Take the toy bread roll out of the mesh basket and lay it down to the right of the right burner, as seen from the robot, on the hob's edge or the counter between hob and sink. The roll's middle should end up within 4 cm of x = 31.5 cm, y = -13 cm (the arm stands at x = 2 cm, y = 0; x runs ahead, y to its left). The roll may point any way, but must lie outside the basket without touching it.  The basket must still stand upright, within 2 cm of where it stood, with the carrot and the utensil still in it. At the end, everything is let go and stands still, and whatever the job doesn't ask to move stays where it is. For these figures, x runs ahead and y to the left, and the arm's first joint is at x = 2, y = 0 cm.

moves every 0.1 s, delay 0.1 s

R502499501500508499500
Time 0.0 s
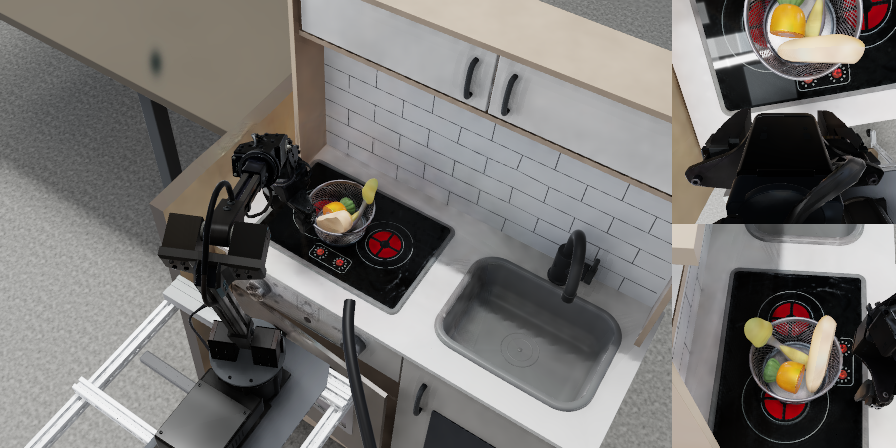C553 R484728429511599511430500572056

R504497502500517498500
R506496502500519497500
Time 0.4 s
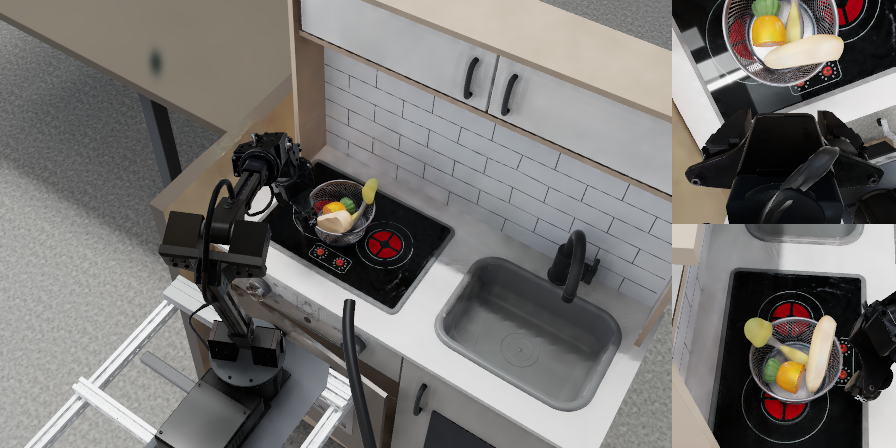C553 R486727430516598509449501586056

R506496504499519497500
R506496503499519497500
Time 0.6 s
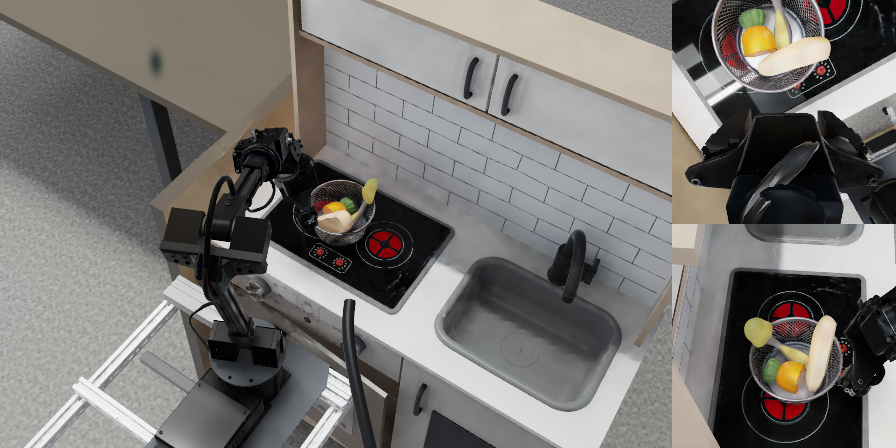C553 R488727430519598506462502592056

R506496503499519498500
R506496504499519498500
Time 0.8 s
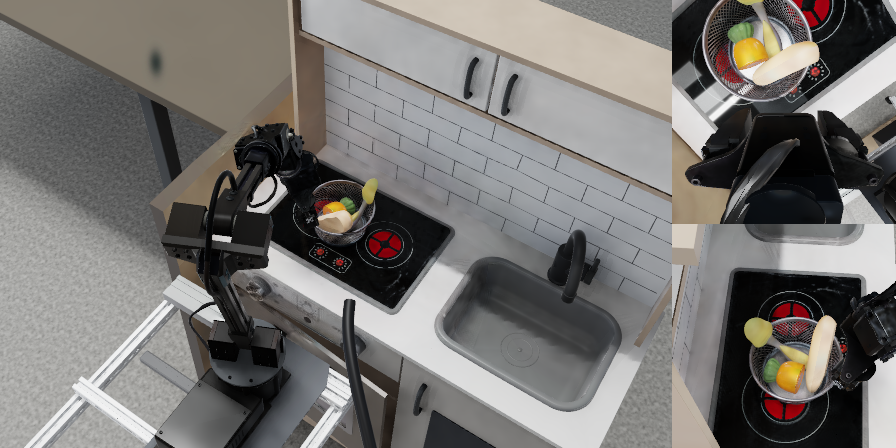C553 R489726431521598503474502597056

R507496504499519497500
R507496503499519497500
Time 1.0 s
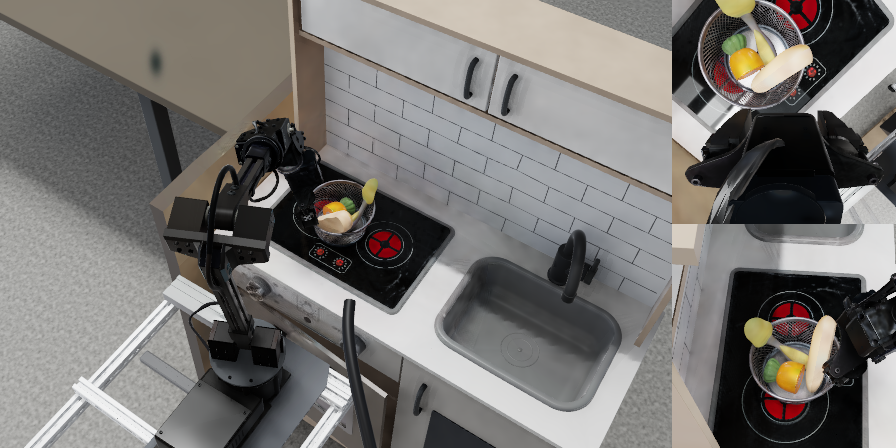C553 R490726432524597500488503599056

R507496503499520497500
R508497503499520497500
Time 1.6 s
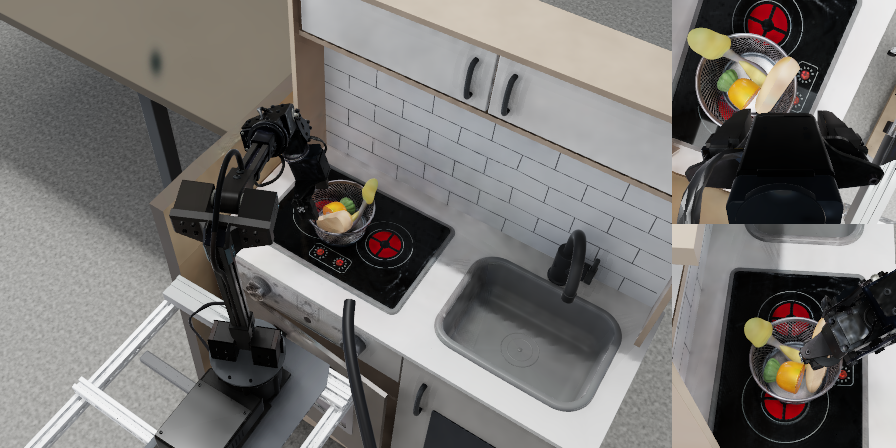C553 R494725434527596489531502595056

R510498503499521497500
R507498501499513498500
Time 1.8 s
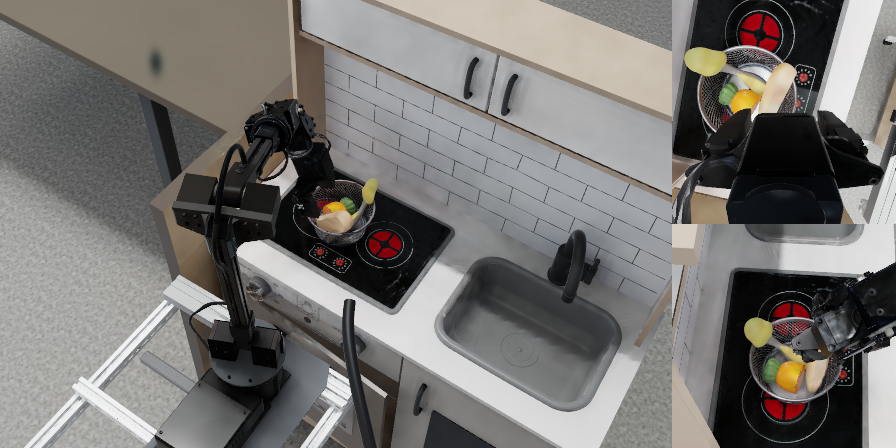C553 R495725434527595486541502591056

R507498501499512498500
R509497501500518498500
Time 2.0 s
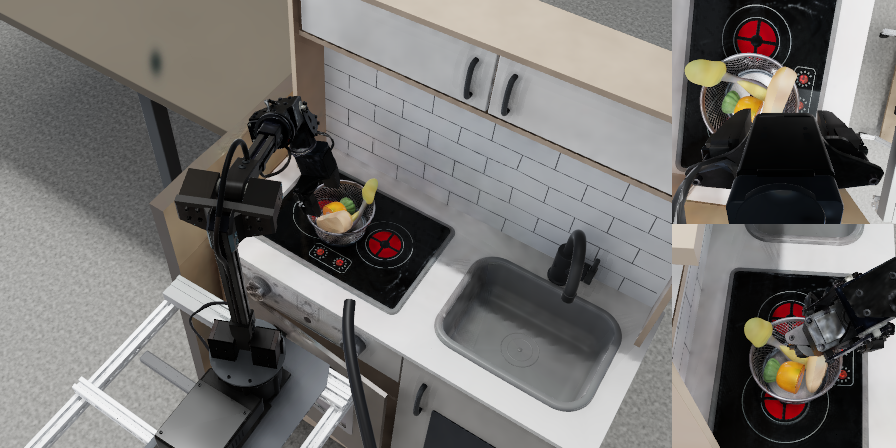C553 R495725434527595484546502589056

R507498501500514498500
R507499500499514498500
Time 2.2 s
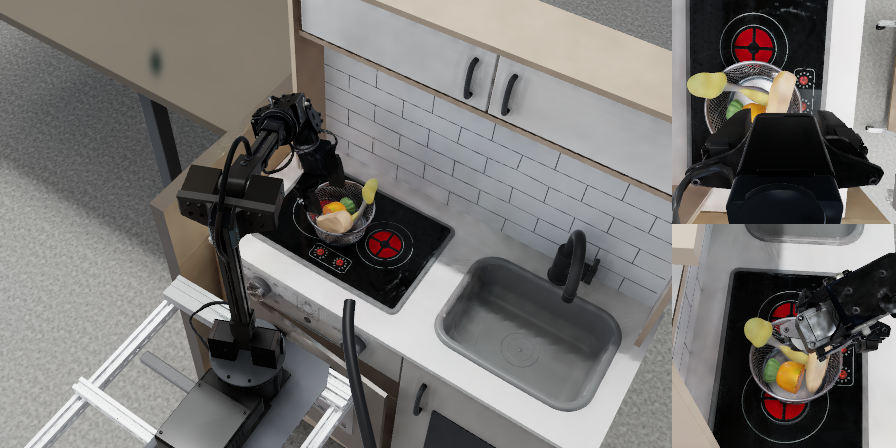C553 R497725435527595482555501584056

R508499501499518498500
R507499502500513498500
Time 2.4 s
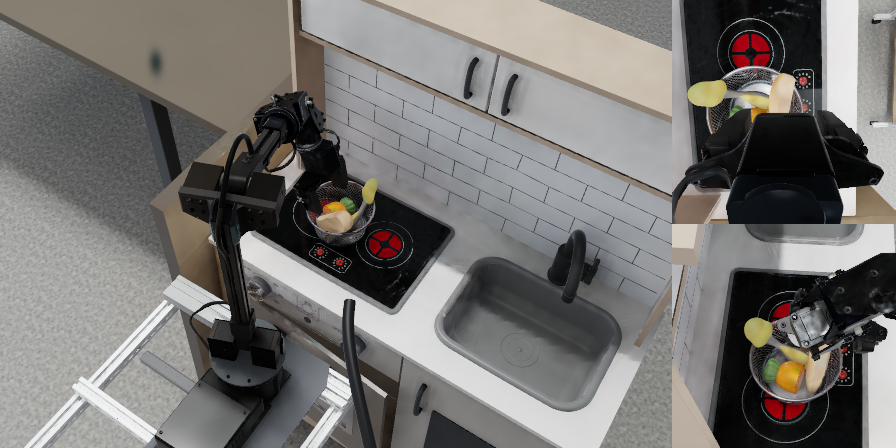C553 R498725435526594479564500577056

R505499500499506500500
R503498500499503500500
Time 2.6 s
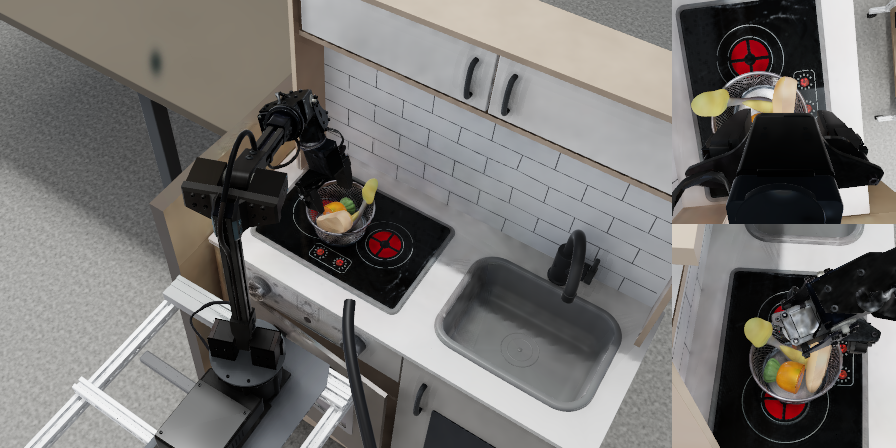C553 R498725435526594478566500575056

R502498499500503500500
R502498499500503500500
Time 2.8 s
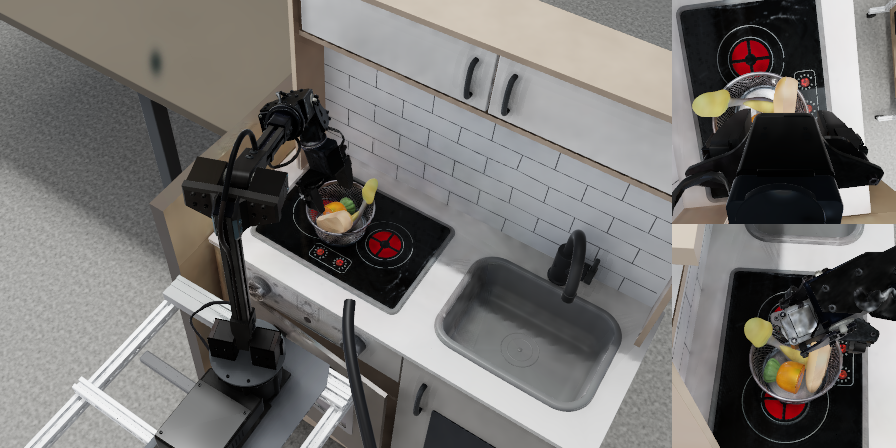C553 R498725435526594478566500575056

R502498499500503500500
R502498500
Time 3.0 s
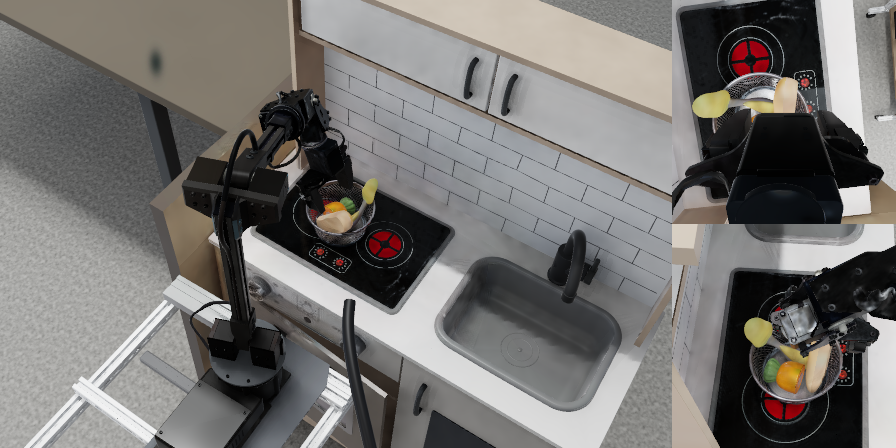C553 R499725435526594477567500574056

hold
hold
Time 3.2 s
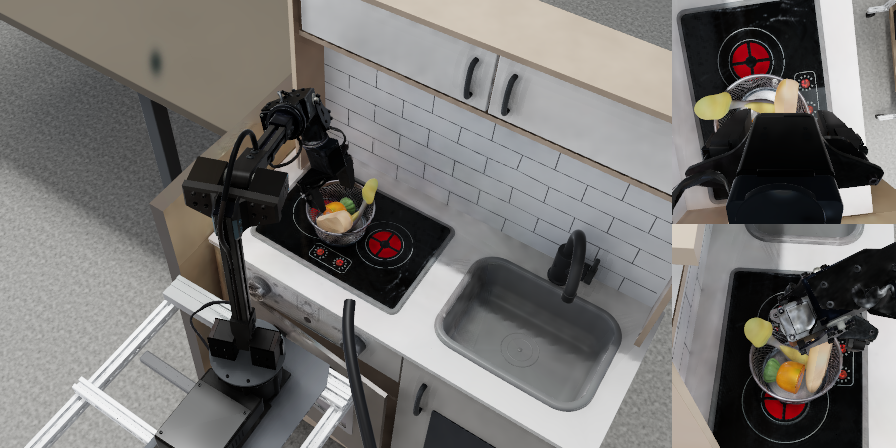C553 R499725435526594477567499574056

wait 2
R502508497
R504515496
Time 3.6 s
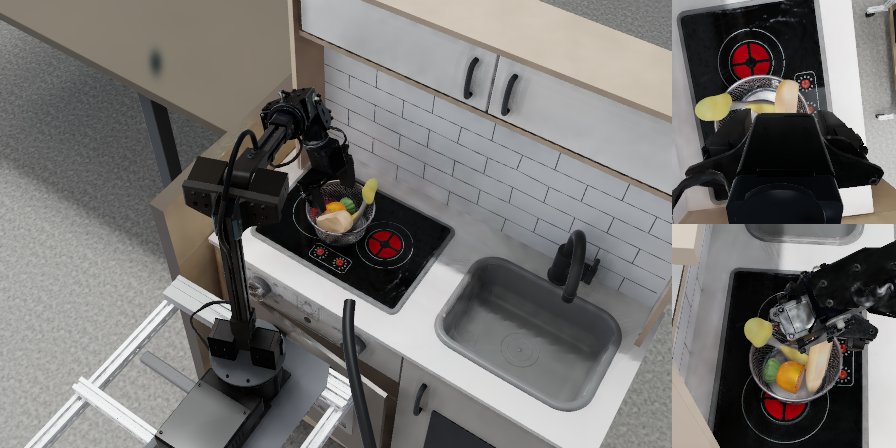C553 R499725435526594477568499573056

R504517496
R503516496
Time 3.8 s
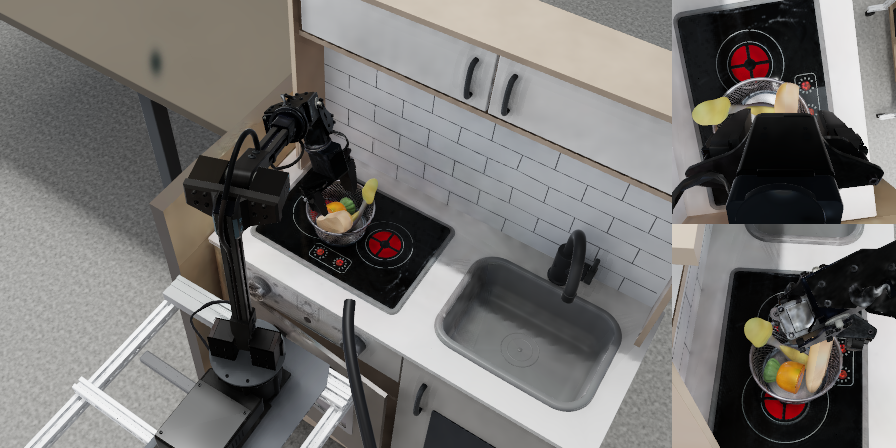C553 R500729434525594477568500573056

R503512497
R503510497
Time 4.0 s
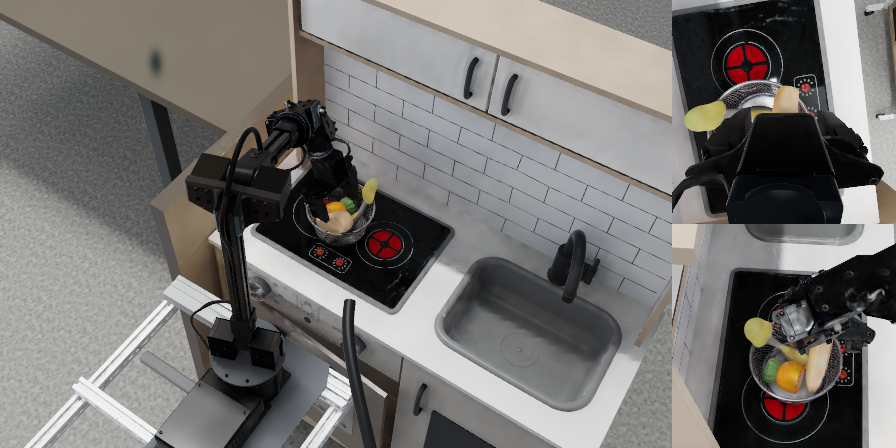C553 R501730434525594477568500573056

R502510498
R502509498
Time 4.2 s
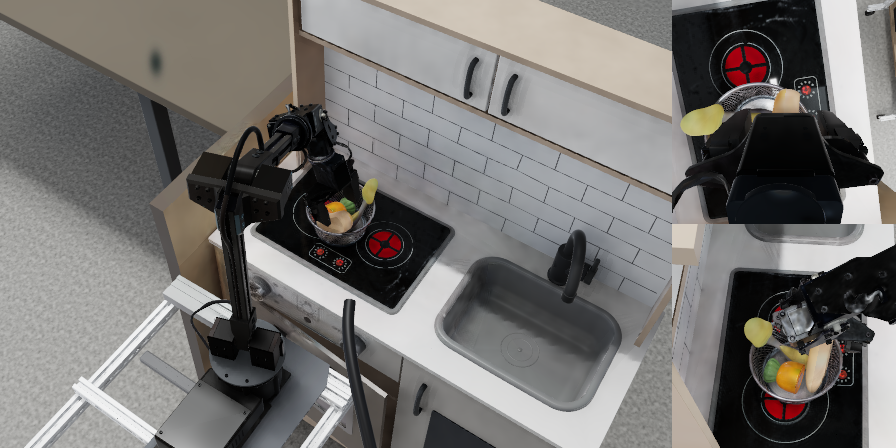C553 R501731433525594477568500573056

R502509498
R503509498
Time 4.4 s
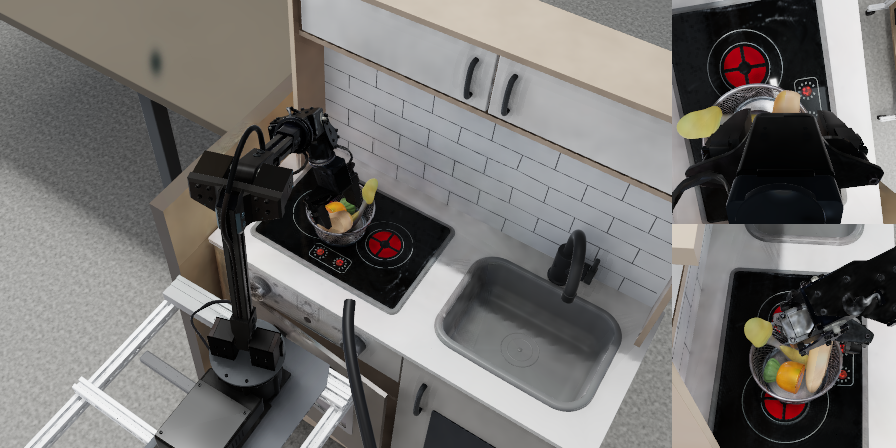C553 R501733433525594477568500573056

R502507498
R501504499
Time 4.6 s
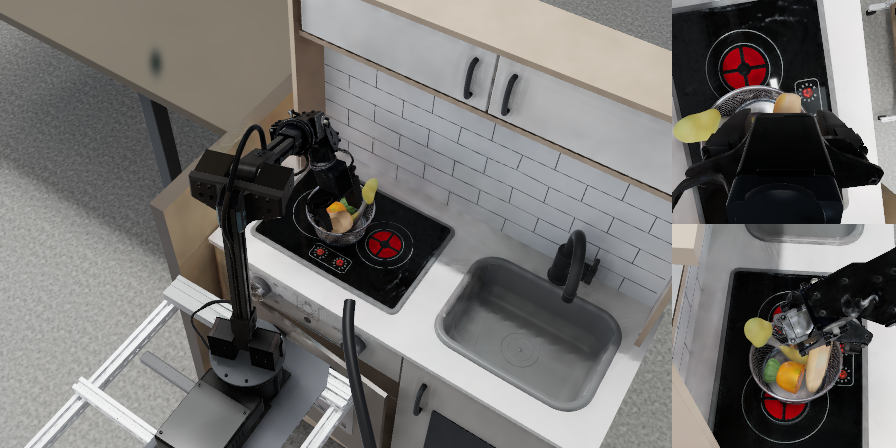C553 R502734433525594476569500573056

R500502500
R500502500
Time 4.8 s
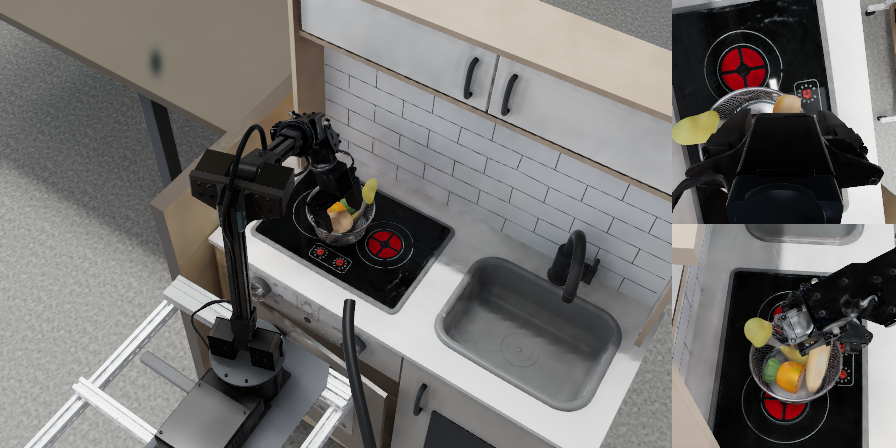C553 R502734433525594476569500573056

R500503500
R500502500
hold
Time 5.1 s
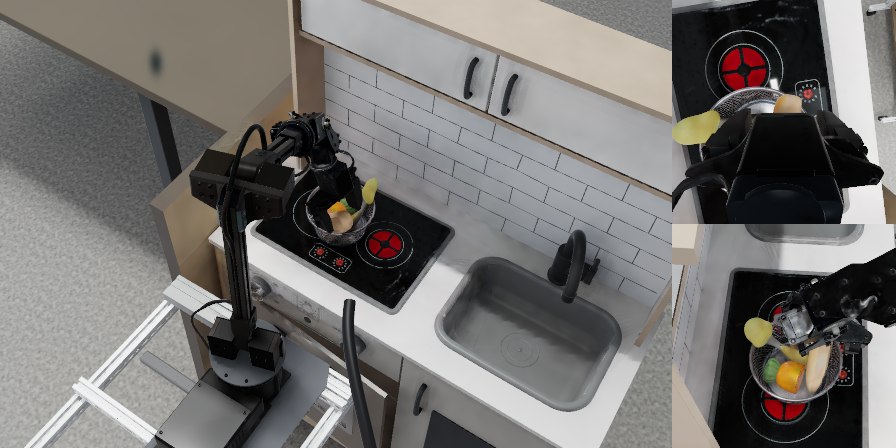C553 R502734433525594477568500573056

hold
hold
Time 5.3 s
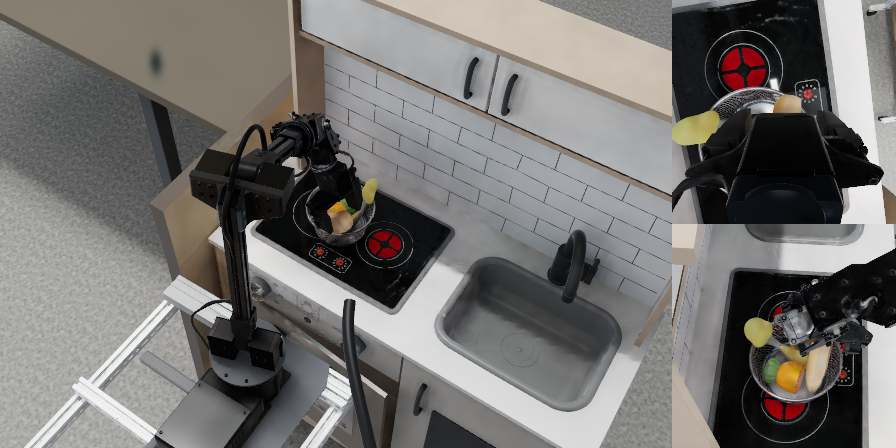C553 R502734433525594477568500573056

hold
R500501500499500500460
R500500500500500500460
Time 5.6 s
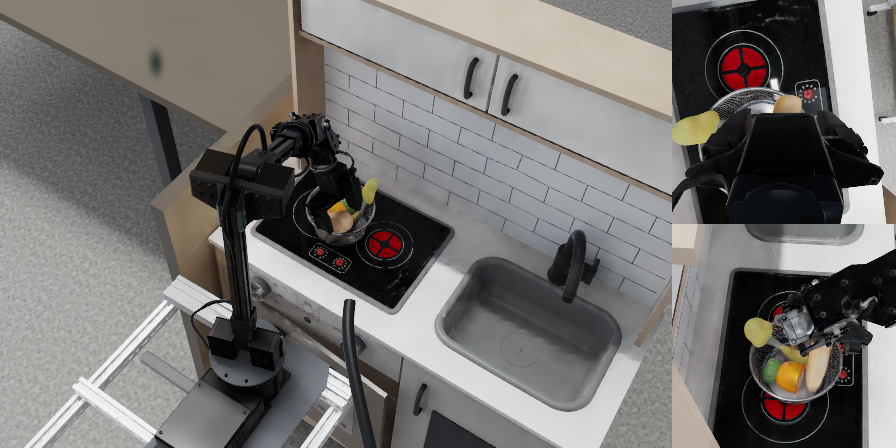C553 R502735433525594477568500573042

R500500500500500500460
R500499500500500500478
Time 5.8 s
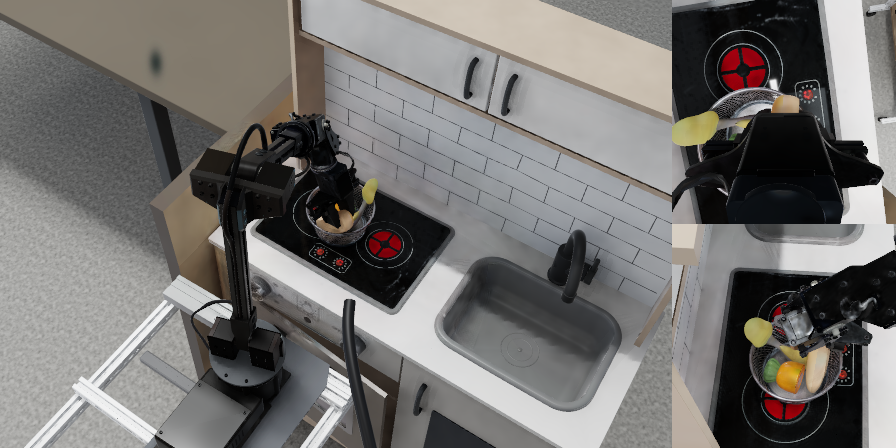C553 R502735433525594476568500573023

R500499500500500500479
R500500500500500500479
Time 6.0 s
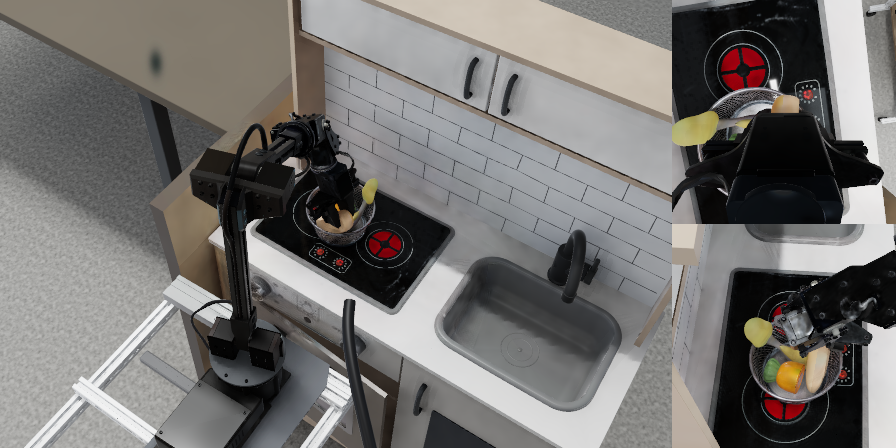C553 R502735433525594476568500573023

hold
R501488499506500506490
R503477497512500512490
R507465493515502514490
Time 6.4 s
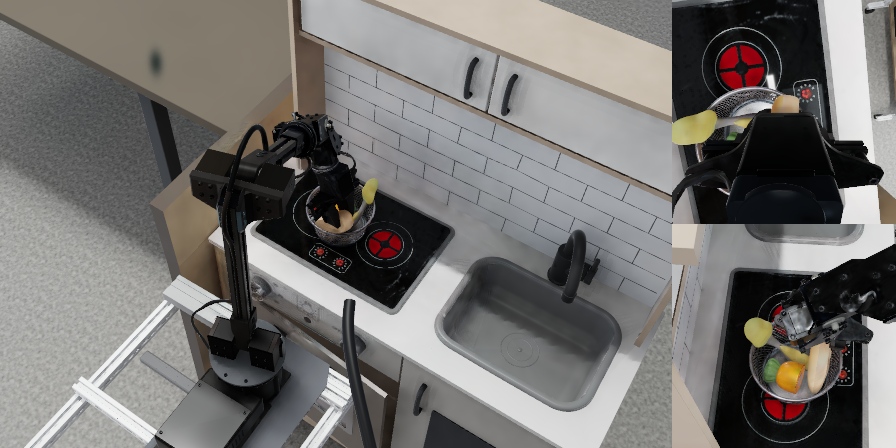C553 R502731432514598484567502574023

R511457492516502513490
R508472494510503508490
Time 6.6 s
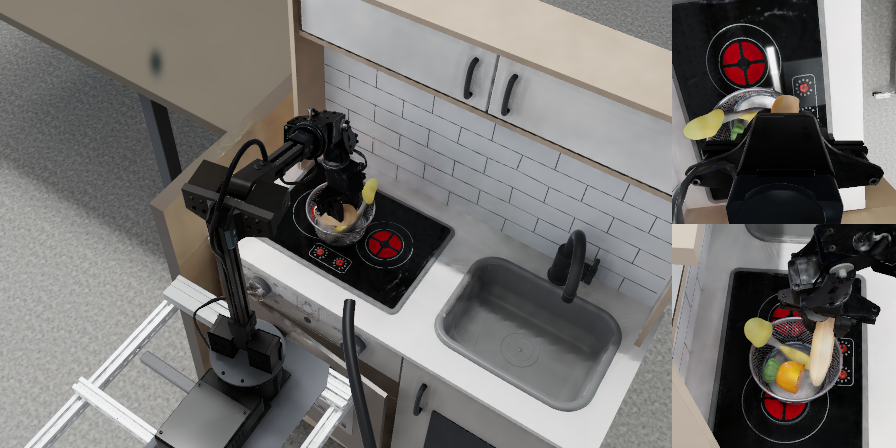C553 R503725430506599491567502574023

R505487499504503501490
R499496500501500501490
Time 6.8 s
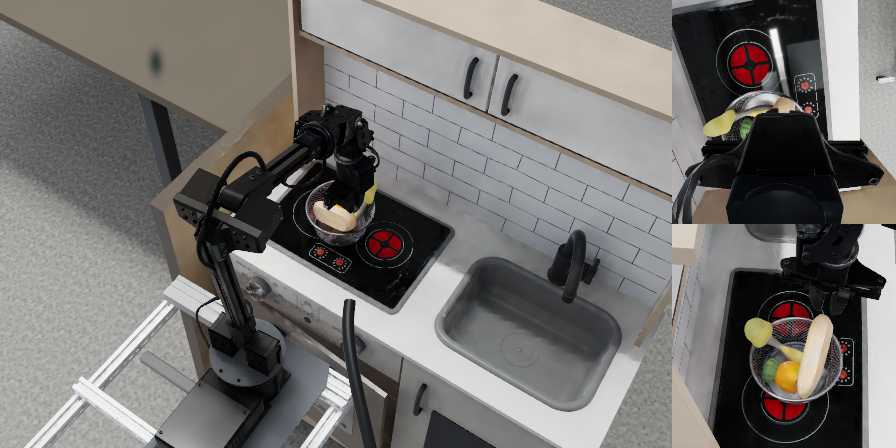C553 R505722430505600495569500572000

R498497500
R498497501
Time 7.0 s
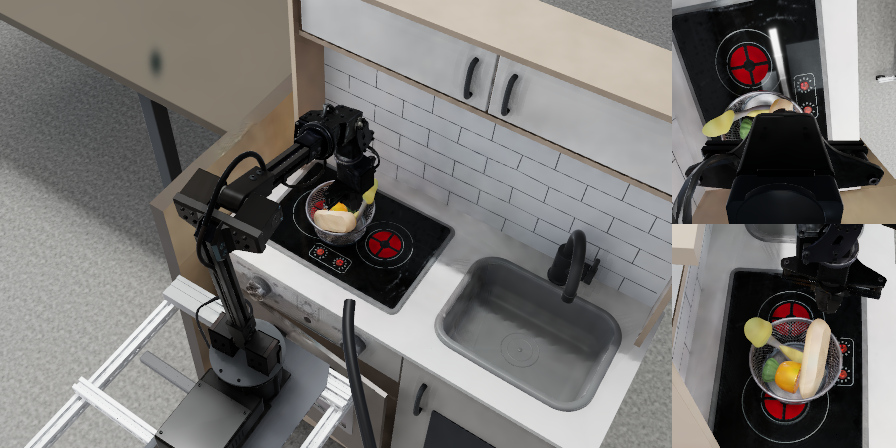C553 R505722430505600495569500572000

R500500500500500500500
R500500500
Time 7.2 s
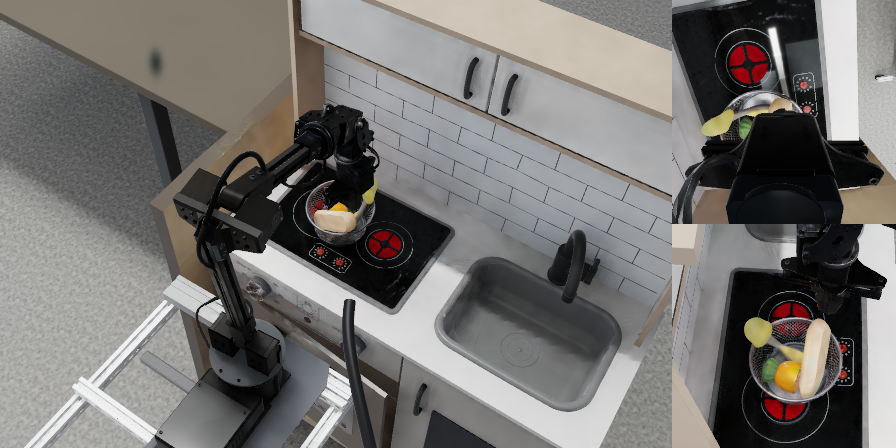C553 R505722430505600495569500572000

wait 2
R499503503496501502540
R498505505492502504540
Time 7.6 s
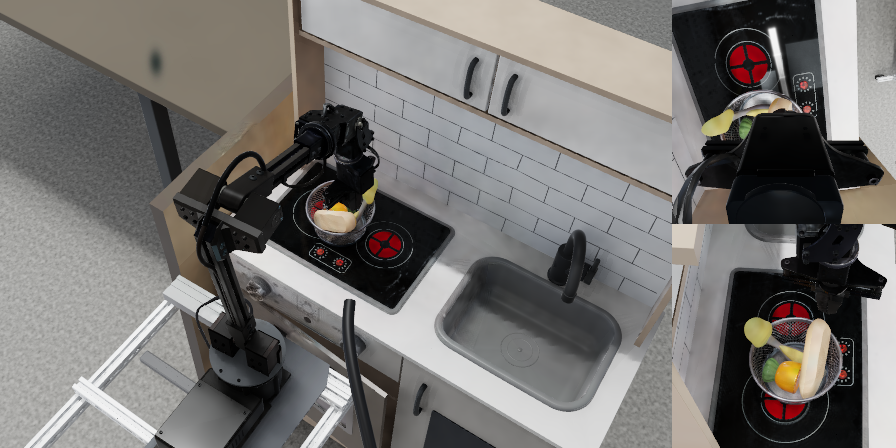C553 R505722430505600494569501572011

R497508506490502504534
R496511506489501504514
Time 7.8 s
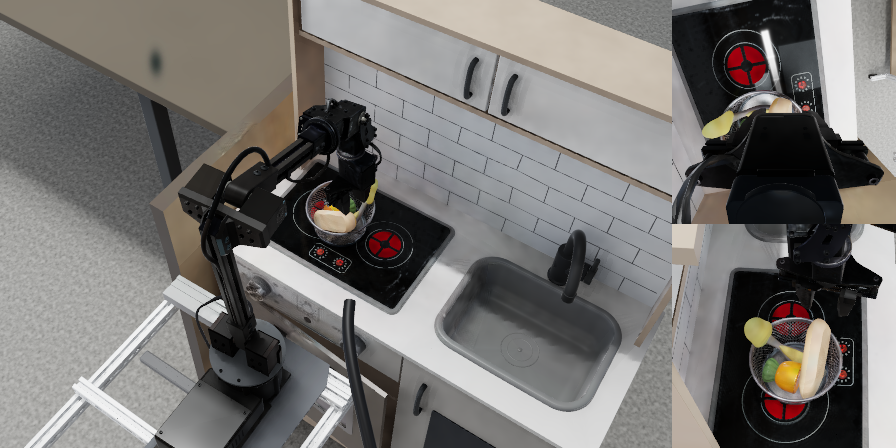C553 R505723430501599488572508569042

R496512506489501505500
R495513507489500504500
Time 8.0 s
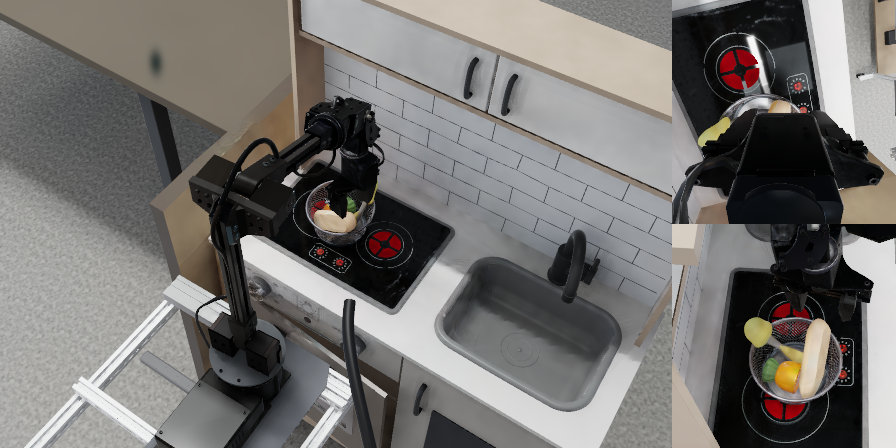C553 R505725431497598481573515567045

R494515506490500504500
R494516505492499503500
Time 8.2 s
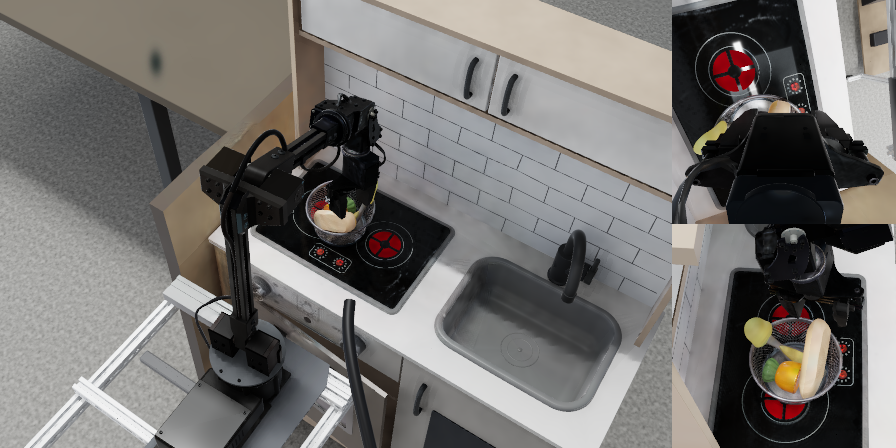C553 R505728432494596474573522564045

R495517503495499502500
R496516503497498501500
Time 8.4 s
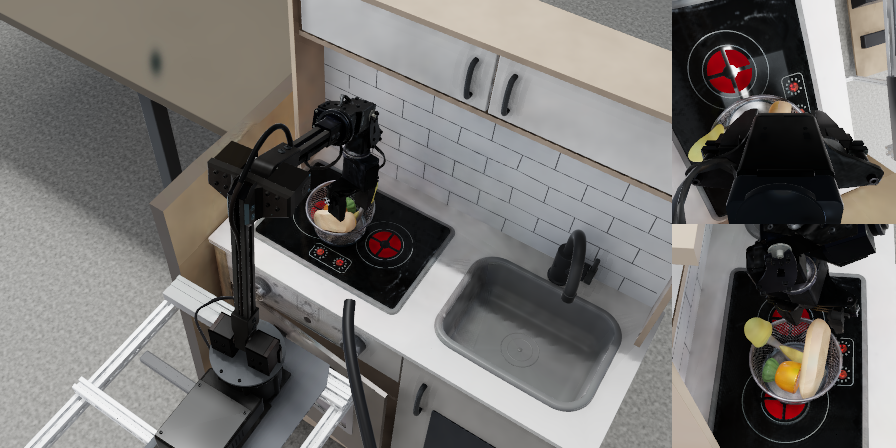C553 R505730432492595471573525563045

R496515503
R496513502
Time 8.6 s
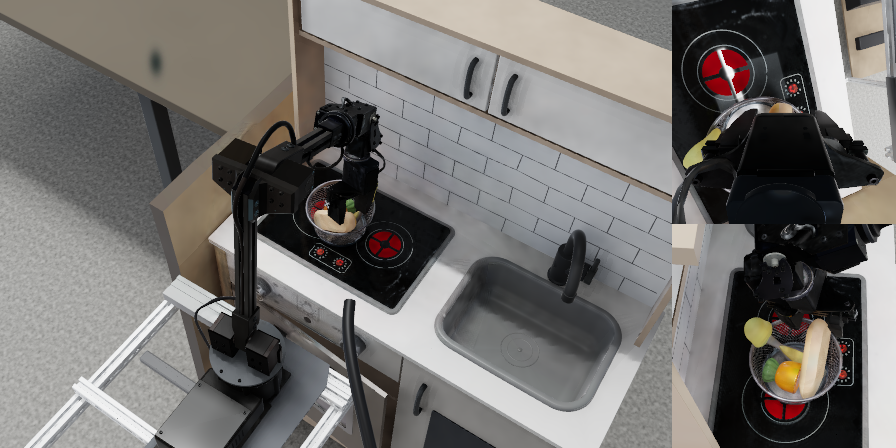C553 R505732432492595470573526563045

R496511502
R495511502
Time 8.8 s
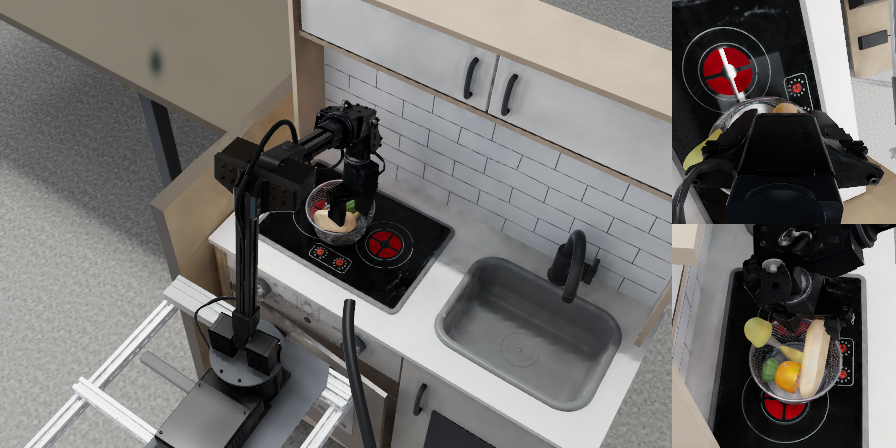C553 R505734432492595470573526563045

R495511502
R495512501
